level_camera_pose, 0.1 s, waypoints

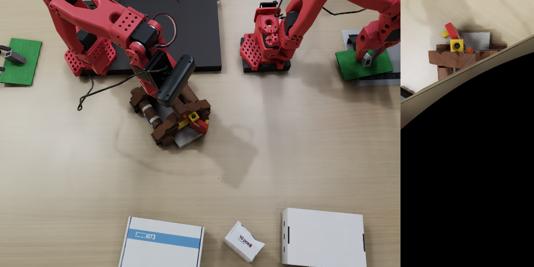R -60 561 297, 11 99 -8, -83 5 -55, 19. L 353 615 416, 1 100 0, -98 0 -20, 31. Camera 641, -1 93 36, 100 1 0
R485640324511599492417505445019 L588654354501600500402500480031

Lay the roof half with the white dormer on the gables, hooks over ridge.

R485639324509599493416504446006 L588654354499600500402499480031
